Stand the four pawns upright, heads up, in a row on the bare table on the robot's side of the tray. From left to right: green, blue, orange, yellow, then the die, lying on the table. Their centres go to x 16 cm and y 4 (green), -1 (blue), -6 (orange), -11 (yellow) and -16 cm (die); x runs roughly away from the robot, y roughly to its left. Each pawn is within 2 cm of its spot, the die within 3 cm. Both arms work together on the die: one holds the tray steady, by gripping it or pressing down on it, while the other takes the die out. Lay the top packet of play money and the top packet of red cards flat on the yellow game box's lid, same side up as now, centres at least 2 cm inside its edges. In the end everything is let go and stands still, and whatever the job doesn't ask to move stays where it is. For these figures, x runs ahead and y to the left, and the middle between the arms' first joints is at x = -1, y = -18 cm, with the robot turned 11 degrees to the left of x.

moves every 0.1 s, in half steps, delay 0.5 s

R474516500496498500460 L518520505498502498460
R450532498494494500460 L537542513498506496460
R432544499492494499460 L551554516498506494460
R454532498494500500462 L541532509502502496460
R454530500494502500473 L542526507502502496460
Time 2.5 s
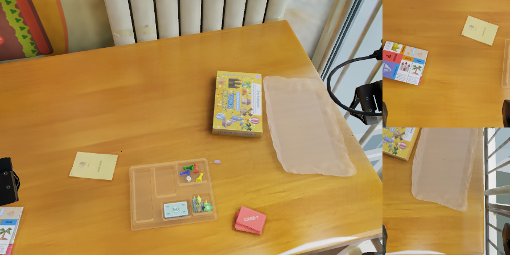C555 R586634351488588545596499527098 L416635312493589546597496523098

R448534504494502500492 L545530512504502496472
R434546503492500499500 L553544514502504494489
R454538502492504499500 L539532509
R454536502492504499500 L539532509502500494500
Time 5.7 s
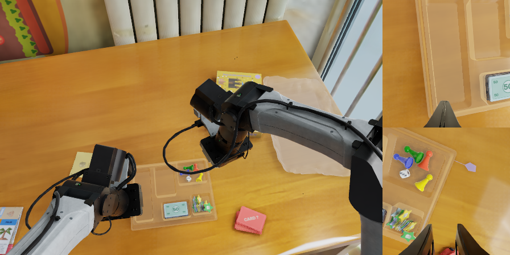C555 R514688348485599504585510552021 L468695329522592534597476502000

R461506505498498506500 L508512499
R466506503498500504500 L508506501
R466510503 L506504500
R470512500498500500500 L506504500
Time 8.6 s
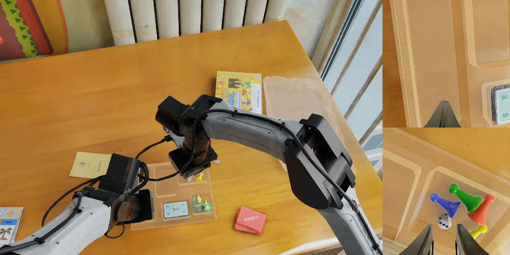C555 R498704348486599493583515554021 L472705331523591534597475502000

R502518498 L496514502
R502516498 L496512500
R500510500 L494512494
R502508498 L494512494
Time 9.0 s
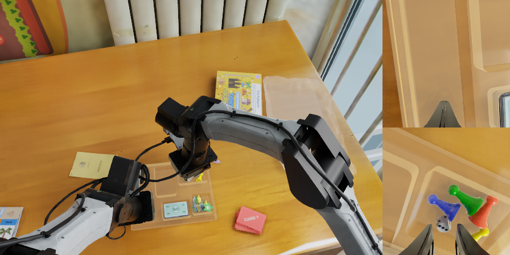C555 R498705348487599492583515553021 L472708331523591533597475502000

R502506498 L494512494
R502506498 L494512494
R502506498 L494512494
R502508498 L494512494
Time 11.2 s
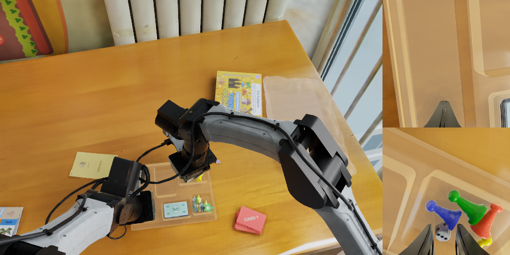C555 R498707347488599492583515554016 L473709332523591535597474502000

L497510492
L497510492
R496480504504502504490 L497510492
R494460506505500508490 L497510492
R491446507507500511490 L497510492
R489430509511500513490 L495510492
R487416507513500517490 L495510492
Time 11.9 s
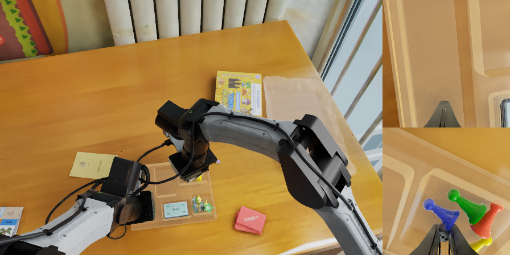C555 R498707347488599492583515554011 L473709332523591535597474502000

R488402503515502519490 L497510492
R498402476513498517490 L497510492
R508408450509496511490 L497510492
R505426458507498509490 L497510492
R508436452507498509490 L497510492
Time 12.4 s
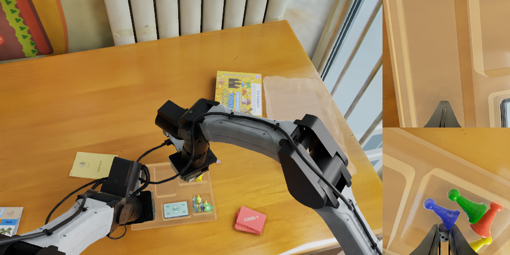C555 R498706347488599492583515554010 L473709332523591535597474502000

R518444445506500506490 L495512492
R523444434504498504490 L495512492
R517450431506498506490 L497510492
R517464431506498506490 L497510492
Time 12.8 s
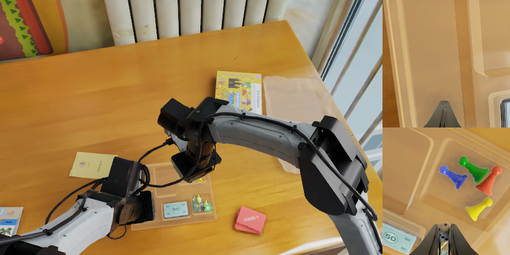C555 R499698342485599494581516557010 L473709332523591535597474502000

R517476435506500506490 L497510492
R515488437506500506490 L496498496502500500500
R513494437504500506490 L498484500506500498500
R513500437504500506490 L500472504508500499500
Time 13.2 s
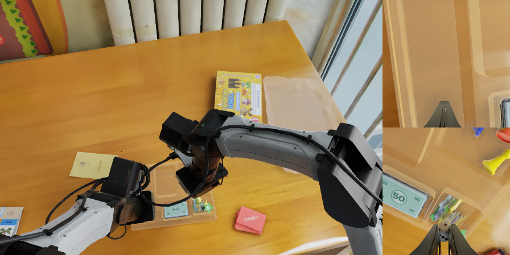C555 R503695330488599491579515559010 L473709332523591535597474502000

R511504443504500506490 L500458506512500497500
R508504452504502506490 L501446510516500495500
R503498468505504508490 L501442512516500495500
R497498484505504508490 L504432520520500496500
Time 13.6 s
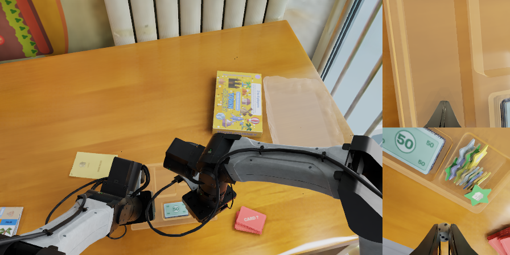C555 R508697317490599489577514562010 L473709332524590536597474502000

R492496495505504510490 L504430520520500496500
R490492503507504511490 L503434518518500495500
R490490505505504510490 L497438516516500495500
R490488505505504510490 L493442513514500497500
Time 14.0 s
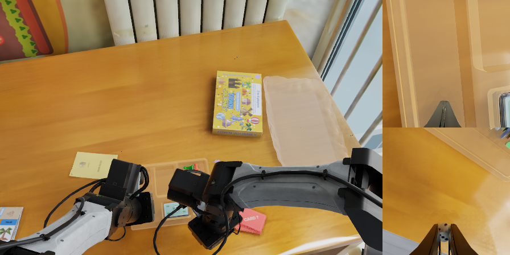C555 R512703306494599488576513564010 L473707331524590537596474501000

R487488507505504508490 L493442511514500497500
R489490507505504508490 L493442513516500497500
R487490507505502508490 L491442513516502499500
R490494505505502508490 L491444511514502499500
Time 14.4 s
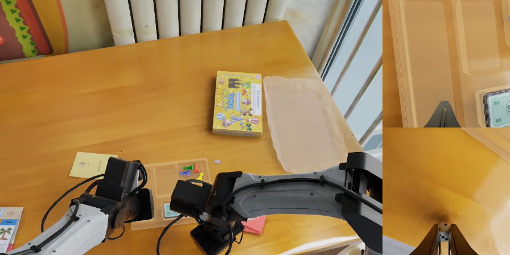C555 R512707303493599488576513564010 L473703333525587542596472500000

R492494505506502506490 L491448511512502499500
R492494505506502506490 L495450514514502499500
R492494505504502506490 L499452516514502497500
R494494506504502504490 L501454516514500497500
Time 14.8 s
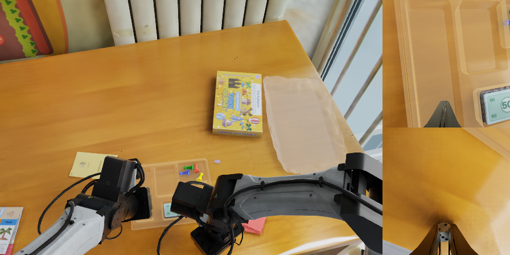C555 R512708303492599488576514563010 L472700333525586544596472500000

R494494506504502504490 L501456514512500497500
R492494505504502504490 L501456514512500497500
R494494506504502504490 L501456514512500497500
R498494504 L501462514510500497500
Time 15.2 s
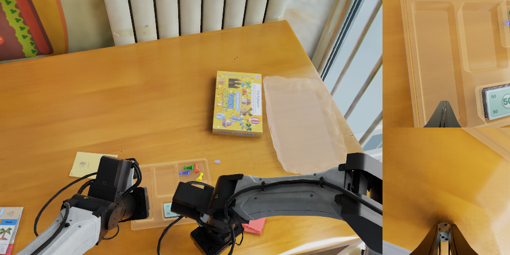C555 R512708303491599488576514563010 L471698332525587544596473499000

R500494504 L501474512508500499500
R500494504 L501484512
R500494504 L501488508
R500494504 L502492506
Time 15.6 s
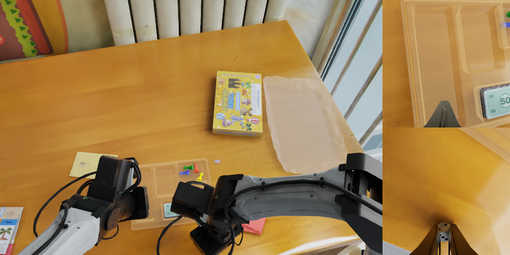C555 R511708303490599489576515563010 L471697332525586545596473499000

R500494504 L502494504
R498496504 L502496502
R498496502
R498496502
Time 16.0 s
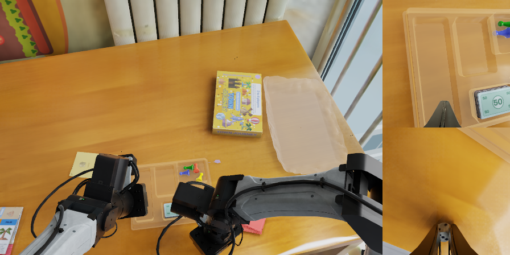C555 R511708303490599489577515562010 L471694333525584548596472498000

R498496500
R498496500
R498496500500500502520 L479482492498502504500
R498498500500500502520 L455464484495502508500
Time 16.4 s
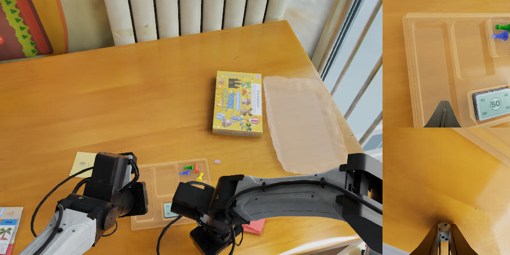C555 R511708304490599490577514562010 L471693334526584549596472498000

R498498500500500502515 L449454488497502508500
L451450490501506508500
L449454484497508510500
L453460482495508510500
R498492500500500502500 L453454484497508508500
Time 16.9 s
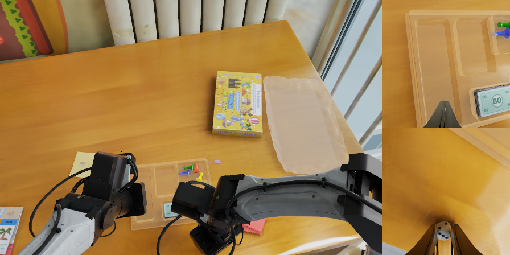C555 R511708304489599491577514563021 L468692332524585547596474499000

R494484500502500506500 L449454482497508510500
R494482502502500506500 L453458484497508508500
R490464503503500512500 L447450484497510510500
R486450503505500516500 L437446479495510512500
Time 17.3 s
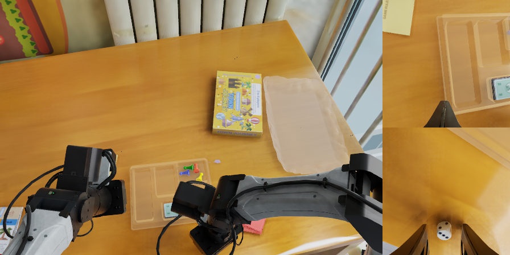C555 R511707304489599491577514563029 L458684330519588545598479500000

R484434505506500521500 L428436476495510514500
R484428505506500523500 L423432478497512514500
R484448523507488511485 L429438480497512514500
R483468541508476499485 L437448483497512514500
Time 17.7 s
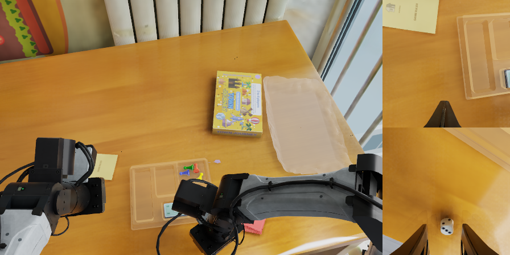C555 R510705304486599492576516563029 L449676326514590542599485500000

R478482546508470495492 L451464486495512510500
R467484568513460493500 L470486494496510506500
R470490574513452487500 L488506501494508502500
R465490586515446485500 L500518502492506499500
